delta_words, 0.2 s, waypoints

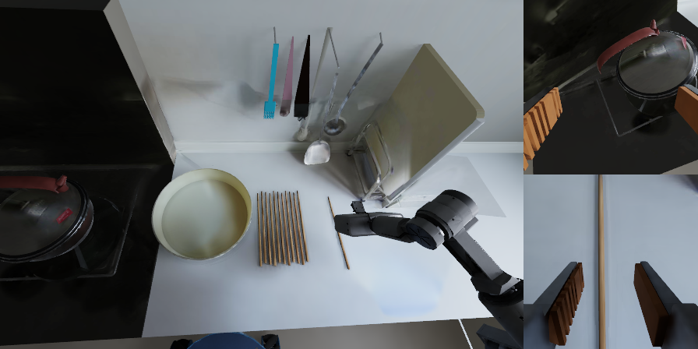R 290 640 262, -4 90 44, 100 0 9, 30. L -594 304 50, -2 64 77, 88 38 -30, 68. Camera 713, 4 84 54, 100 -5 0

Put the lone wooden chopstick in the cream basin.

R left 7 down 29 near 4 tipnear 2 ccw 1 close 1 L right 0 close 1
